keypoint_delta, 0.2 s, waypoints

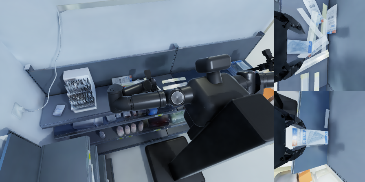R 1012 892 909, -15 85 50, 95 0 30, 76. L 84 970 750, -11 87 49, 97 -1 25, 103. Camera 1027, 0 80 60, 100 0 0

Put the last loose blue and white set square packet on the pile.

R501500499512500505487500497 L503530496508502495499503496
